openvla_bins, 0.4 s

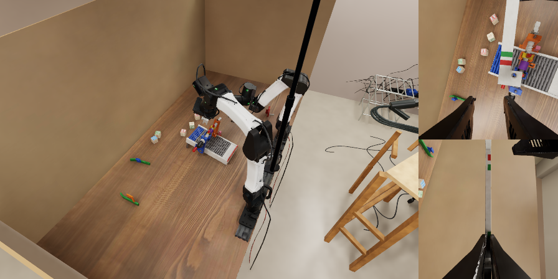R 27 -201 1275, -96 6 -26, 19 -53 -83, 6. L -37 -123 1146, -25 19 95, 91 38 17, 33. Camera 1046, 0 -70 -72

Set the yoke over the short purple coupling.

119 133 117 138 117 126 0 128 129 129 128 129 128 95
